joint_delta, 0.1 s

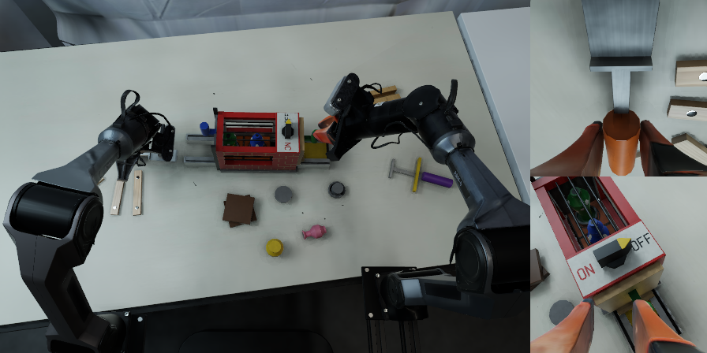R joints -2 88 -55 48 55 -77, 324 -179 185, 31 57 -76, 78 -61 -14, 22. L joints -13 120 -73 33 52 58, 394 256 44, 19 41 -89, -97 20 -12, 22. Camera 6 -2 869, 32 -7 -94, -14 -99 2

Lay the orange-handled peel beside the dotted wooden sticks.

R482516507466487436499 L515557438493576529489
